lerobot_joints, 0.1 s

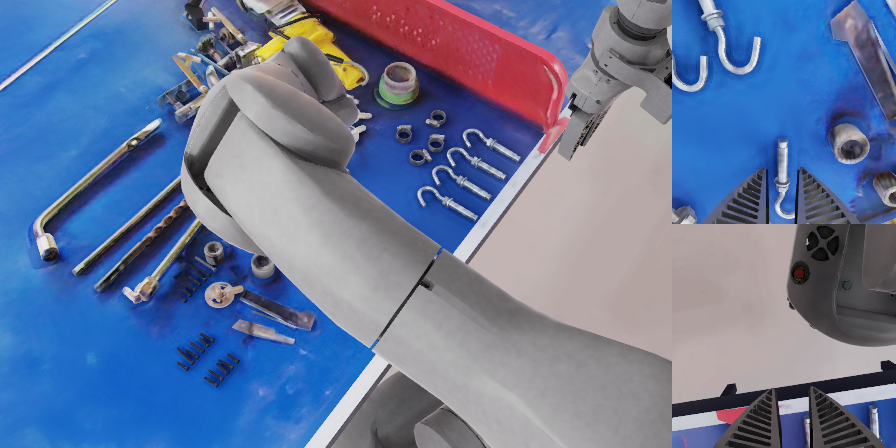R joints 22 -69 -105 -110 -37 54 55, 448 -257 78, 12 4 -99, -21 98 1, 27. L joints -36 21 140 -81 21 -25 -33, 591 123 30, 25 -2 -97, 8 100 0, 26. Camera -38 482 1055, 47 -33 -82, -57 -82 0
{"right_j1.pos": 21.8, "right_j2.pos": -69.0, "right_j3.pos": -105.4, "right_j4.pos": -110.5, "right_j5.pos": -37.0, "right_j6.pos": 54.1, "right_j7.pos": 55.1, "right_grip.pos": 23, "left_j1.pos": -36.1, "left_j2.pos": 21.4, "left_j3.pos": 140.0, "left_j4.pos": -81.5, "left_j5.pos": 20.7, "left_j6.pos": -25.4, "left_j7.pos": -32.7, "left_grip.pos": 21}

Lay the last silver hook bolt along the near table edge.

{"right_j1.pos": 21.8, "right_j2.pos": -69.0, "right_j3.pos": -105.4, "right_j4.pos": -110.5, "right_j5.pos": -37.0, "right_j6.pos": 54.1, "right_j7.pos": 55.1, "right_grip.pos": 23, "left_j1.pos": -35.2, "left_j2.pos": 21.1, "left_j3.pos": 140.1, "left_j4.pos": -80.8, "left_j5.pos": 21.1, "left_j6.pos": -25.1, "left_j7.pos": -32.3, "left_grip.pos": 22}
